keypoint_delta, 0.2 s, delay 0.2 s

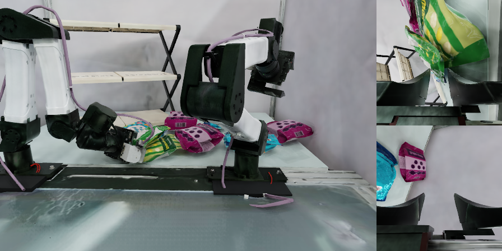R 304 84 799, 42 37 83, 31 -92 25, 84. L -194 289 777, 57 40 72, -25 92 -31, 46. Camera 324, 0 28 96, 100 0 0

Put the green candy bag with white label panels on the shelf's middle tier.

R500500500500500500500500500 L505496500516456513493540484
